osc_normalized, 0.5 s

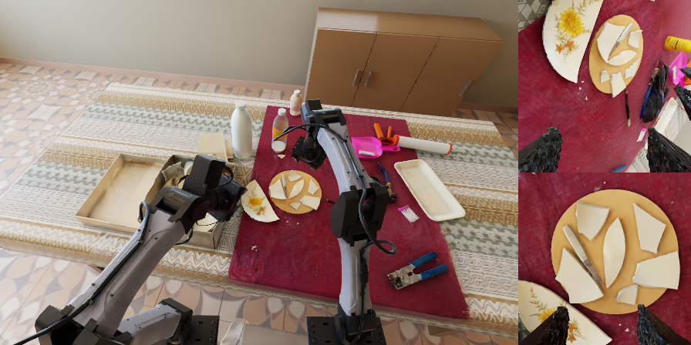R 472 -138 179, 26 4 -96, -48 -86 -17, 46. L 293 72 235, 54 -42 -73, 58 -45 68, 56. Camera -90 16 820, 63 0 -78, 1 -100 1

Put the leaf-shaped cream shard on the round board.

[0.008, -0.001, -0.065, -0.003, 0.034, -0.004, 0.00, 0.000, 0.000, 0.000, 0.000, 0.000, 0.000, -0.21]
